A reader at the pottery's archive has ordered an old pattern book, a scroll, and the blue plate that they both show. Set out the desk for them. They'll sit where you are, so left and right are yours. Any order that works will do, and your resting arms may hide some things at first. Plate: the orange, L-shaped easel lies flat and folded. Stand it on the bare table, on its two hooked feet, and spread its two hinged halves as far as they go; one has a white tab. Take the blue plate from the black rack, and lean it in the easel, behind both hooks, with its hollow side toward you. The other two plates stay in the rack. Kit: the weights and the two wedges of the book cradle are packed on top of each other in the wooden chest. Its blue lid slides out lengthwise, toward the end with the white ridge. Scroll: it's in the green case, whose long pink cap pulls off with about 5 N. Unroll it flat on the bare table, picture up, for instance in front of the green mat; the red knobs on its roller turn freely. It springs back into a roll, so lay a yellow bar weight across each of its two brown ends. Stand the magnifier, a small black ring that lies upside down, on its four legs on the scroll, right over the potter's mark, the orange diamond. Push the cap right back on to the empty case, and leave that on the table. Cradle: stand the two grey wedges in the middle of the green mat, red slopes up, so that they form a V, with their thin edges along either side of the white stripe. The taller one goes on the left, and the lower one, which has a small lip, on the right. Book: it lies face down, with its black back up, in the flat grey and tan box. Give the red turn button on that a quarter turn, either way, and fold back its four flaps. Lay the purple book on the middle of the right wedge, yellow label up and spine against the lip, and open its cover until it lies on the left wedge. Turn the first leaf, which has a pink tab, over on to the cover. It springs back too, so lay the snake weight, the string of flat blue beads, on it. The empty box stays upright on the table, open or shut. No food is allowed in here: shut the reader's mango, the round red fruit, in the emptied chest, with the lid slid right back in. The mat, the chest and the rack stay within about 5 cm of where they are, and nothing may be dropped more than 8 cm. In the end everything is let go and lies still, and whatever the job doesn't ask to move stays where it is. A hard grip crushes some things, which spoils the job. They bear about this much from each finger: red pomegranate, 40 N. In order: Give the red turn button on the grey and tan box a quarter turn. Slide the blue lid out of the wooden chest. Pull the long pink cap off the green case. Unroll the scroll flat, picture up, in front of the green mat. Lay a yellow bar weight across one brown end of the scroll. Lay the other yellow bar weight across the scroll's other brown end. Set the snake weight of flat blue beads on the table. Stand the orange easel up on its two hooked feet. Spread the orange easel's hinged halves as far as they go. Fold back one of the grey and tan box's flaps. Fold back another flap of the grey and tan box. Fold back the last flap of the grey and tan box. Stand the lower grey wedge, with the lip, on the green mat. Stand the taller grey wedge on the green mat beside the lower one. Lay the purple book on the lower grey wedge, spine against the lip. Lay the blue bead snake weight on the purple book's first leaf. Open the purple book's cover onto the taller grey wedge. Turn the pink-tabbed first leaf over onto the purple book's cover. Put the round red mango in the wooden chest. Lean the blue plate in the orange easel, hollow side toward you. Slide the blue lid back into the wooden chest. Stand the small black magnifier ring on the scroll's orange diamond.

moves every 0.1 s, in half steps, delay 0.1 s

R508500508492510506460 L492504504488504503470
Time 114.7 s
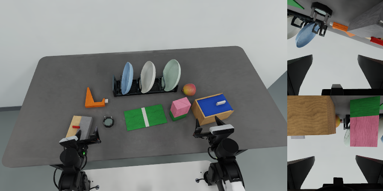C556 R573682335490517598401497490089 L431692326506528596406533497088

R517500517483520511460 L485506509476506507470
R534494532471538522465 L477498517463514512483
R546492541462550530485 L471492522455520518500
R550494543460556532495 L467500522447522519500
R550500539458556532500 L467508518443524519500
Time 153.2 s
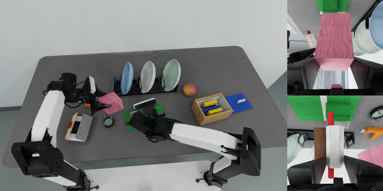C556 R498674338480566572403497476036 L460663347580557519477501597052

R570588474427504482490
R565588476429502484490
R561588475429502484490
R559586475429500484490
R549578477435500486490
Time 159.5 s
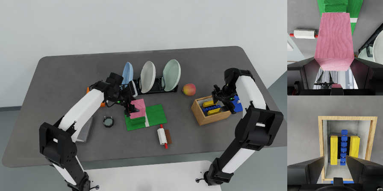C556 R594691355499600500473500596046 L491680350561579510481503598052

hold
hold
hold
R500506500500500500482
R502512500500500500482
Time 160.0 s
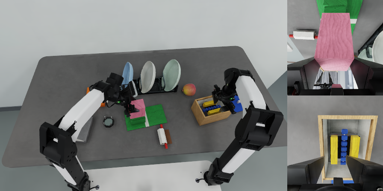C556 R595692355500600500473500596042 L491681350560579510480503598052

R500516500500500500491
R500516500 L500502500
R502516500
R502516500
R502514500
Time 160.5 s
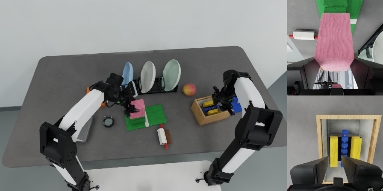C556 R595695355500600500473500596028 L491681350560579510480503598052

R502514500 L502500502
R502516500
R502516500 L502500500500498498490
R502516500 L500498500
R502516500 L500500500
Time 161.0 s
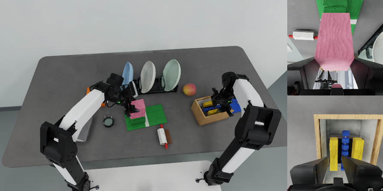C556 R595698355500600500473500596028 L491681350560579510480503598052

R502516500
R502514500
R502508500 L502506498
R502504498 L502512498
L502516500
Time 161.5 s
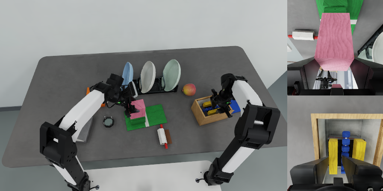C556 R595701355500600500473500596028 L491682350560579511479503598052

L502514500
L502510500
L500512500
L500516500
L502514502
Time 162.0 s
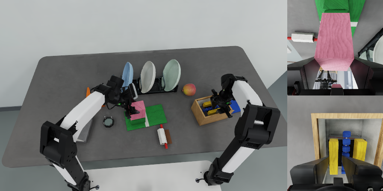C556 R595701355500600500473500596028 L491685350561579511479503598052

L502514502
L500516500
L500516500
L500514500
L500514500
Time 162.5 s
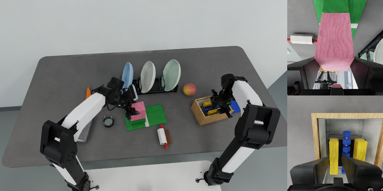C556 R595701355500600500473500596028 L492687350561578511479502598052

L500512500
L500508500
L500508500
L500508500
L500508500
L500508500
L498508500
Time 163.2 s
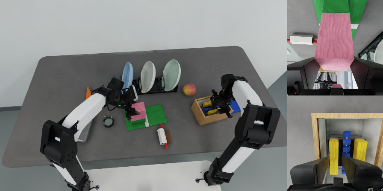C556 R595701355500600500473500596028 L492688350561578511479503598052

L498506500
R500500500500500500478 L498498500
R500500500500500500478 L500488500
R498500502502500502489 L500484500
R498500502500500502489 L500480498
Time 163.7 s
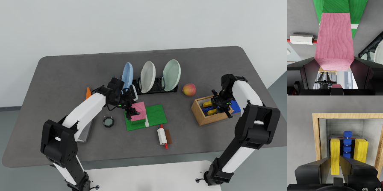C556 R595701354500600499473501596018 L492688350561579510479503598052

R498478502500500500489 L500476500
R500456502 L502474500
R498442498 L502478500
R498438494 L502484500
R498438494 L502484502
